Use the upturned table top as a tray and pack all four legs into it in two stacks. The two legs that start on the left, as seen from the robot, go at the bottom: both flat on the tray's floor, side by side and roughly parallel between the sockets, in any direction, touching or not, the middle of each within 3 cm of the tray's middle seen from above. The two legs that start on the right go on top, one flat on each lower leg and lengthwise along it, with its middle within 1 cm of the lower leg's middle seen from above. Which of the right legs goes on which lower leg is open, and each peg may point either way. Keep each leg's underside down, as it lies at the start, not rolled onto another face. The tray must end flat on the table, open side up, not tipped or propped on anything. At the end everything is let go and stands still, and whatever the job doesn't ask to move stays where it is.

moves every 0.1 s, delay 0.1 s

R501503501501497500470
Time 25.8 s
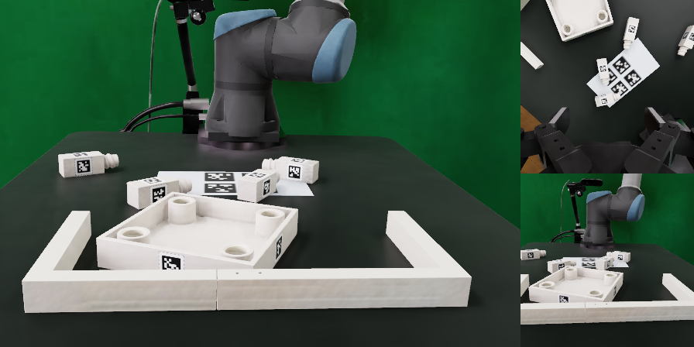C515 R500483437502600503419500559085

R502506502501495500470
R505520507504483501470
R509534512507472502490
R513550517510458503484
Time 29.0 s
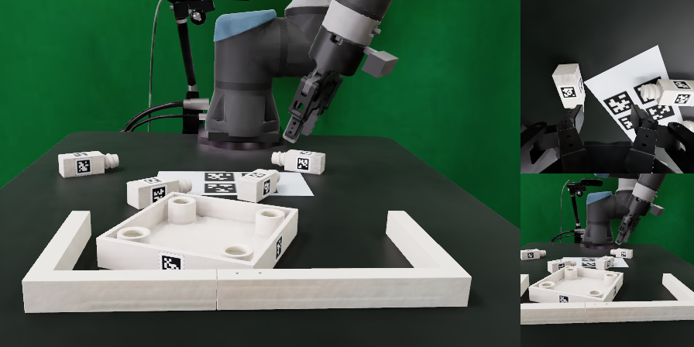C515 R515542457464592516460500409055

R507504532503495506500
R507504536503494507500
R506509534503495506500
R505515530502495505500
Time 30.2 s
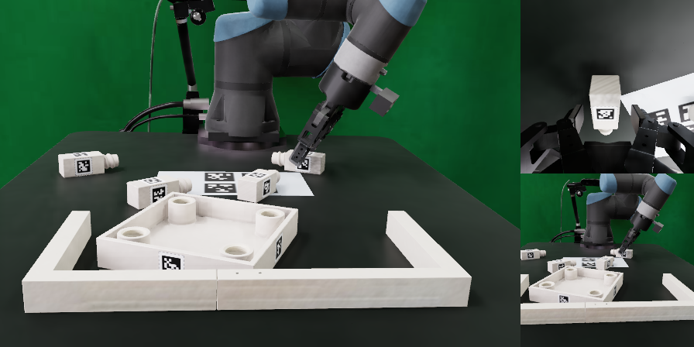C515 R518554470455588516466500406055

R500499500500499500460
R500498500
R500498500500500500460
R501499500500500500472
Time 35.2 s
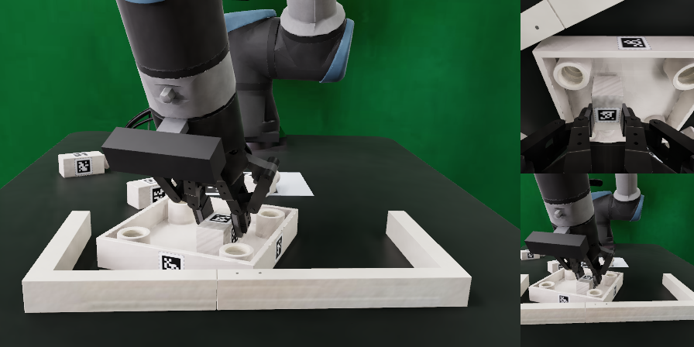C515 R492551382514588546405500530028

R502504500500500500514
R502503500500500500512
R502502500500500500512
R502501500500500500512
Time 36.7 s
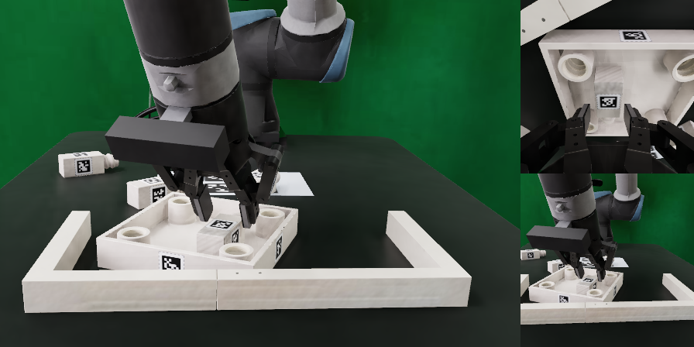C515 R493547383514588546405500530040

R508475561485506506515
R511484586479508508515
R513491603475510510515
R514495612473510511500
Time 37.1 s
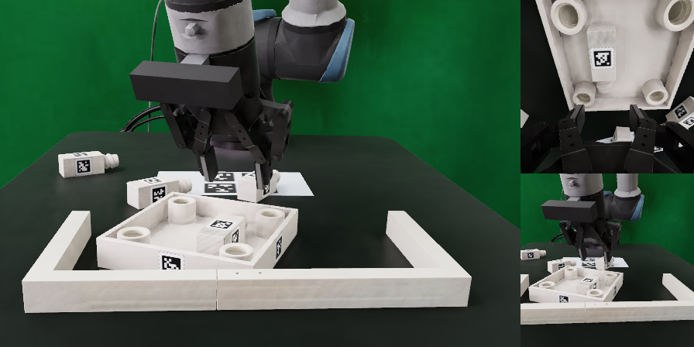C515 R495541396512593536406499534053

R515497617473511511500
R513499602476509510500
R510500586480508508500
R507500559486506506500
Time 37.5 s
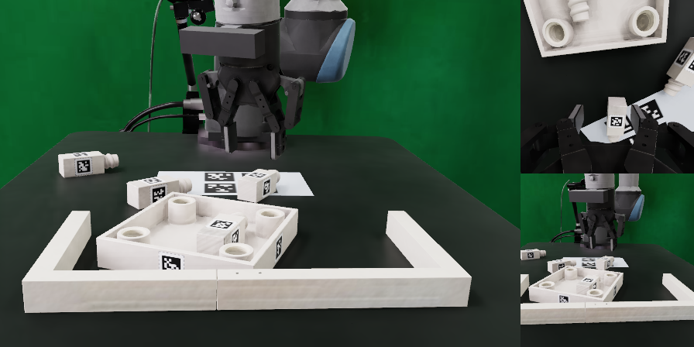C515 R499540422506599515409499542055

R503500537491504504500
R501499520495502502500
R499499509497501501500
R498499504
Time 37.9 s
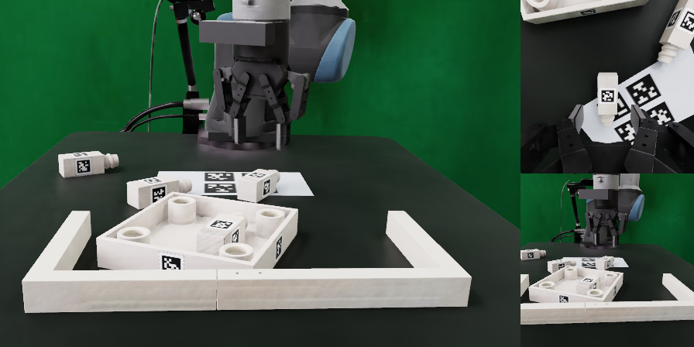C515 R501540434503600506411500545055

R498499501
R498499500
R498498499
hold
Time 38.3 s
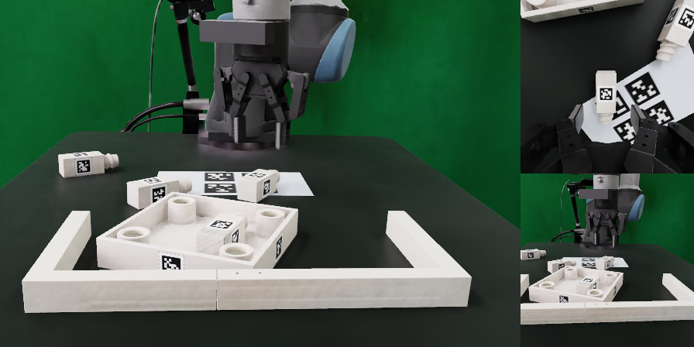C515 R501540434502600505411500545055

hold
R502509501
R504519503
R504530503
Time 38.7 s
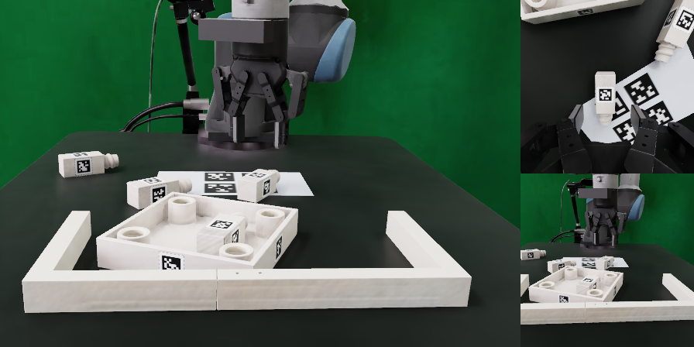C515 R500540434502600504411500545055

R504538503
R503537503
R503533502
R502524502
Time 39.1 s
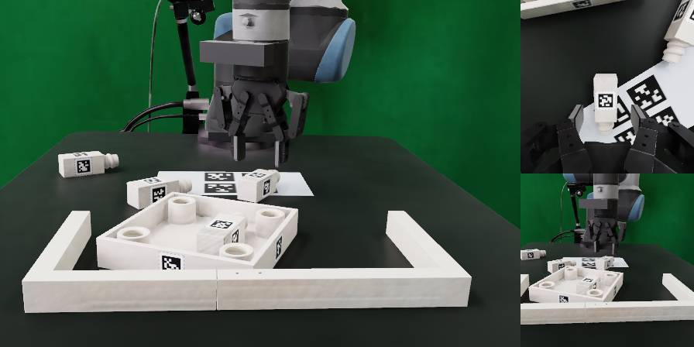C515 R501548435502600504411500546055

R502515501
R502507501501500500460
R502502500501500500460
R502500500501500500460
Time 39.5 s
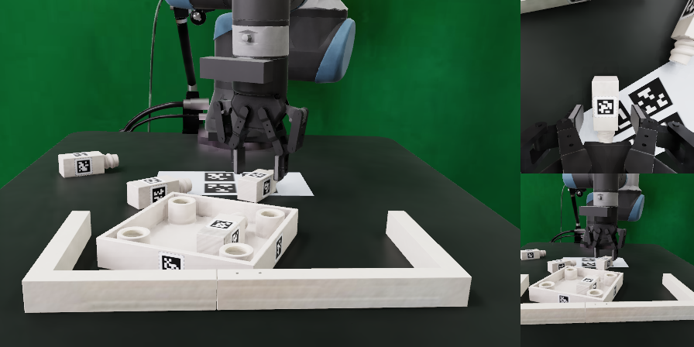C515 R501552435502600504411500546055

hold
R502500500500500500460
R501501500500500500472
R502500500500500500472
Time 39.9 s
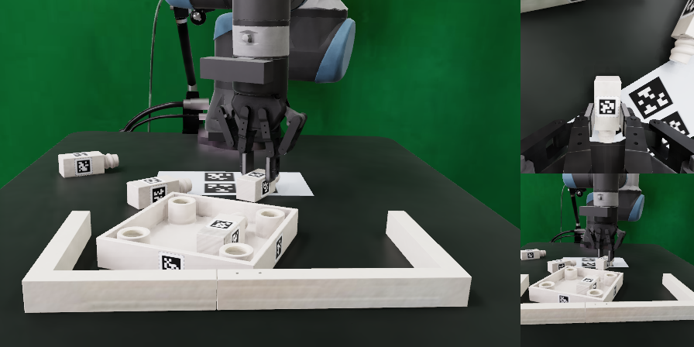C515 R501552435502600504411500546028

R502500500500500500472
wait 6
R501495500
R500490500
R500479500
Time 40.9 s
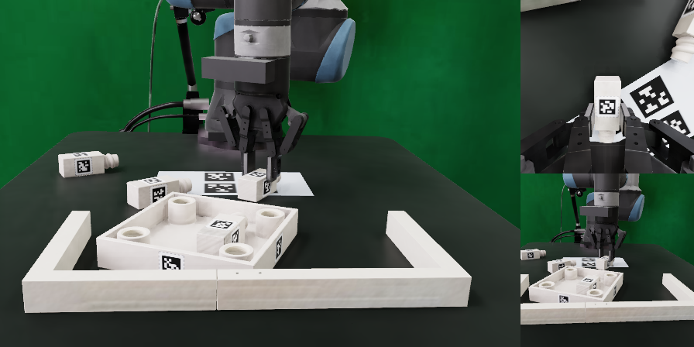C515 R501551435502600504411500546028

R499470499
R496464492
R493461484500498500490
R483467461500496500490
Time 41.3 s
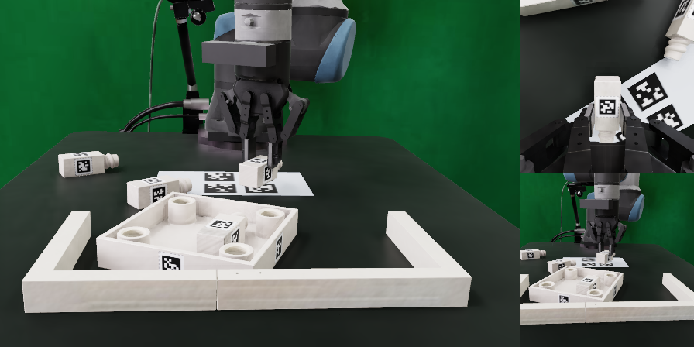C515 R501546435502600505411500546028

R474474439500494500490
R464483417500492500490
R457491401500490500490
R453496392500490500490
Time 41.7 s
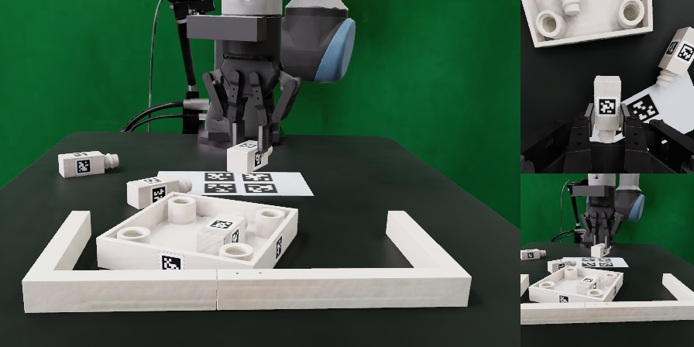C515 R497539422502600505409500542028

R451499389500489500490
R456501403500491500490
R462501418500492500490
R473502443500495500490
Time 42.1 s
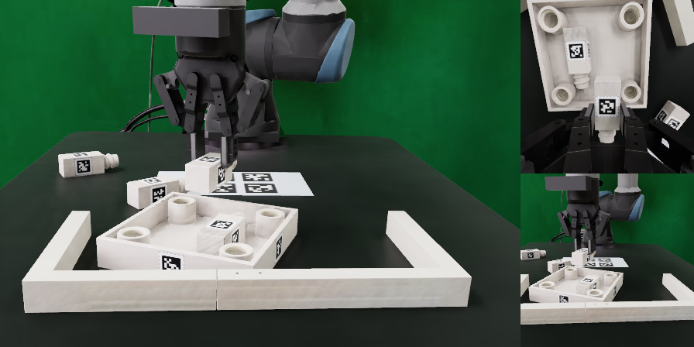C515 R486538397502600505406500533028

R481502464500497501490
R488501480
R492501490
R494501495
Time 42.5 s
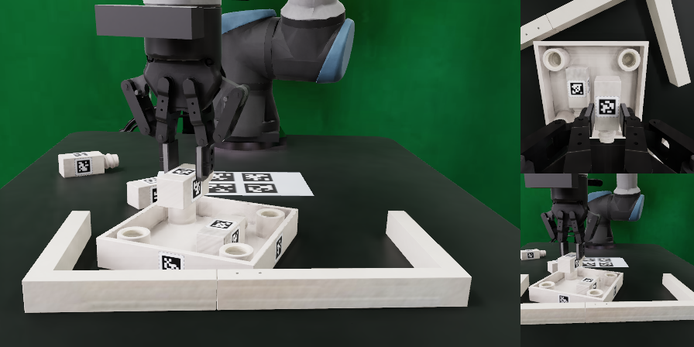C515 R482538386501600505405500530028

R496501498
R497501499
R498501500
hold
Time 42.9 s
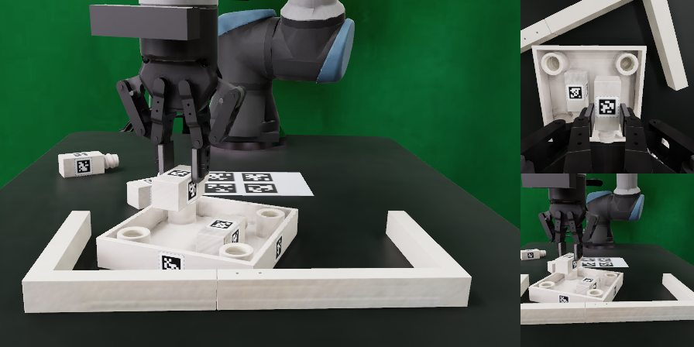C515 R481538385501600505405500530028

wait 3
R501508502
R501516503
R501525503
R501532503
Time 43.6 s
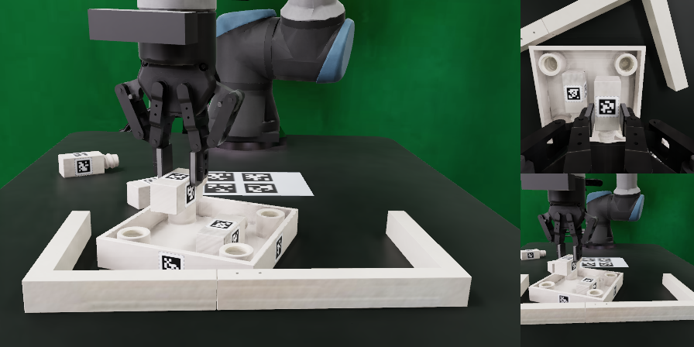C515 R480539386501600505405499530028

R501531502
R500529501
R500522500
R500516500
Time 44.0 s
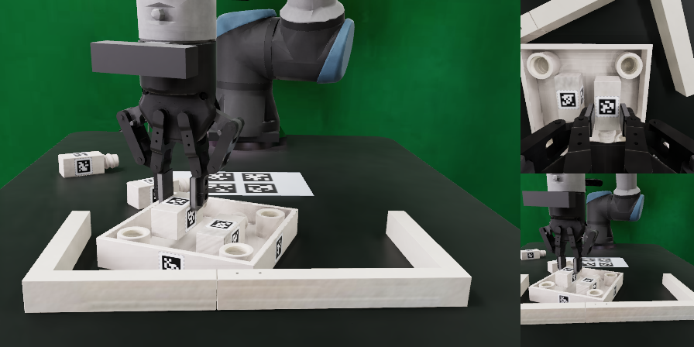C515 R480546386501600505405499530028

R500510499
R500507500
R501504500500500499514
R501503500500500499508
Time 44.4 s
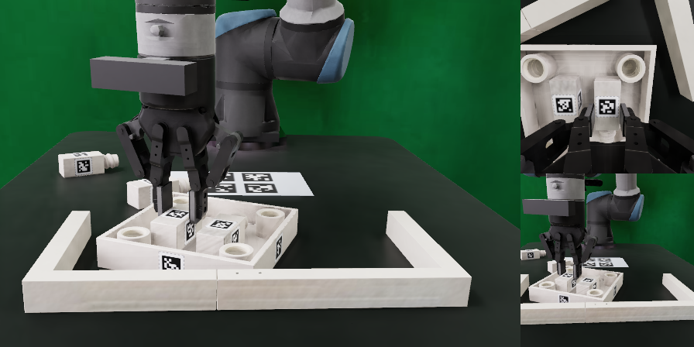C515 R480549386501600505405499530028

R501502500500500499508
R501501500500500500508
hold
hold
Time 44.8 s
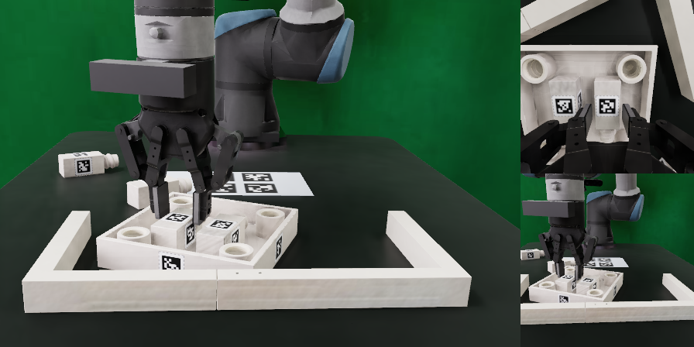C515 R480550385501600505405500530036

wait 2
R501496500
R501492500
R500484500
R500475500
R495472506500502500500
R491471512500504500500
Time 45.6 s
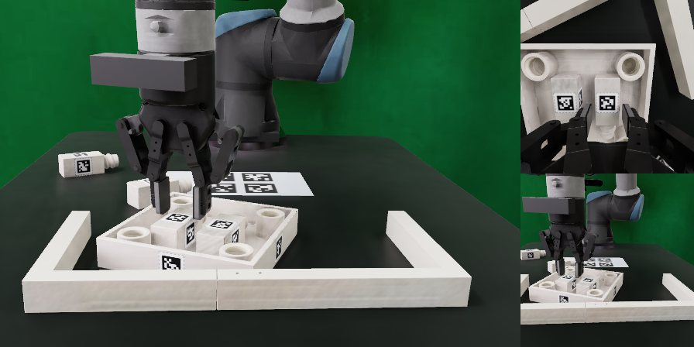C515 R480547386501600505405500530036

R476477533499510500519
R463484552499515500519
R449490573499521500519
R439494587499525500519
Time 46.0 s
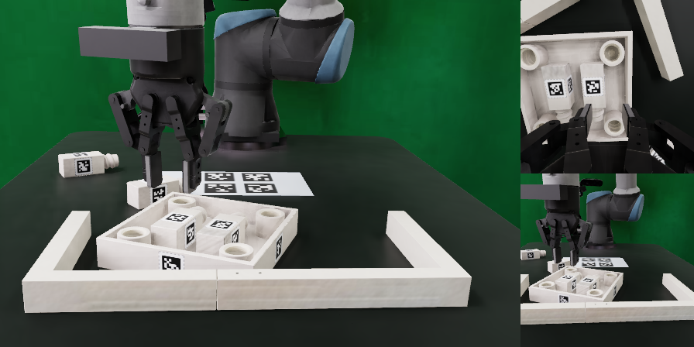C515 R476542393502600505407500537042

R433496596500528500506
R430498601500529500500
R429498604500530500500
R429499605499531500500
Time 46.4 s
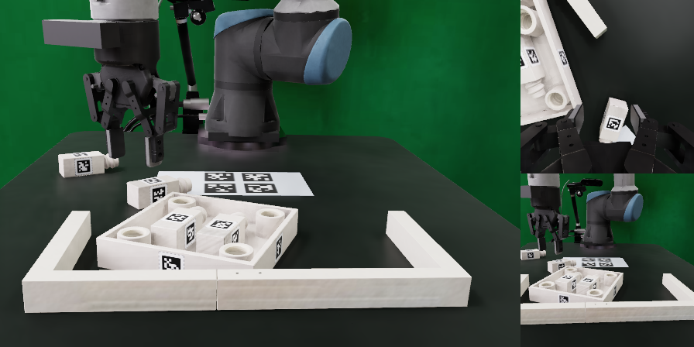C515 R460542415503600505417500556055

R430499604499530500500
R431499602499530500500
R441499587499525500500
R451499573500521501500
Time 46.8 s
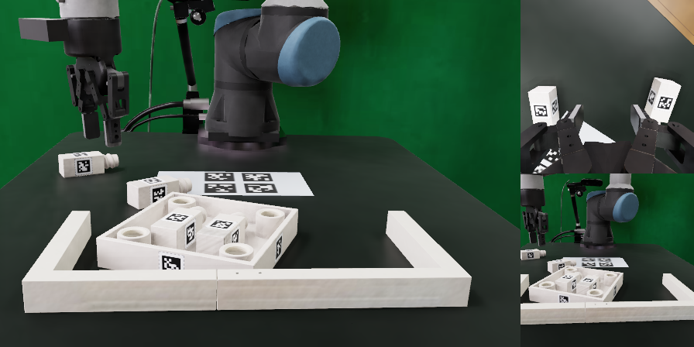C515 R443542440504600504434500575055

R467499550500514501500
R480499532500509501500
R489499518500505500500
R494498509
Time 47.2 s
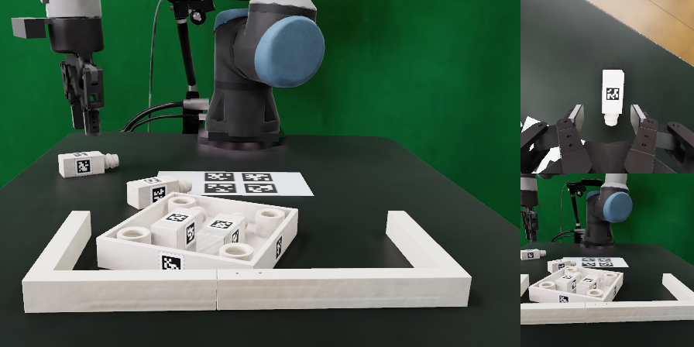C515 R434542454504600503445500583055

R496498505
R498498502
R499498501
hold
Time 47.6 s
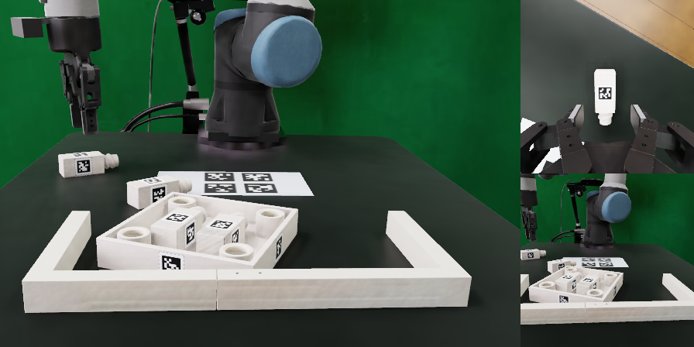C515 R433542456505600503446500584055

hold
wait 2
R500510498
R501520496
R501531497
